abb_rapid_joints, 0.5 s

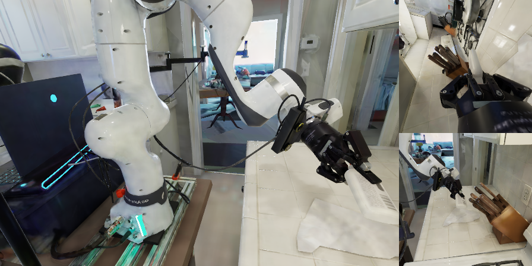R joints -9 3 30 -139 -83 107 45, 527 -40 160, 42 -84 -33, -26 24 -94, 28. Camera 308 -430 417, -26 89 -37, 96 25 -7
MoveAbsJ [-9.4,3.1,30.4,-139.3,-83.3,107.0,44.6], vmax, fine, tool0;
g_MoveTo 27.8;

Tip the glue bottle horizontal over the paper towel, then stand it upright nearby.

MoveAbsJ [-7.3,6.6,30.8,-140.1,-91.8,100.1,39.8], vmax, fine, tool0;
g_MoveTo 0.3;
